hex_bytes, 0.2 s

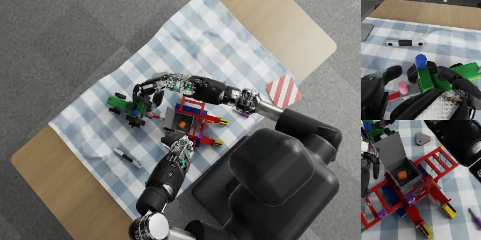R -146 946 155, -50 51 -70, -81 0 58, 50, tips 15 13 146, -2 86 141, -2 40 81, -17 39 79, -33 39 78. L 2 954 8, 20 96 -17, -51 26 82, 38, tips 6 23 147, 21 83 137, 14 40 79, 28 40 75, 44 41 72. Camera 1104, 0 99 10, 100 0 0

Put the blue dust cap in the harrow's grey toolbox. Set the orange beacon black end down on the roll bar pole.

8008008008008008008268008008008008008008008008008008008008008008007D082884A76C83765E8C8800800800800800800800800800800800800800800800
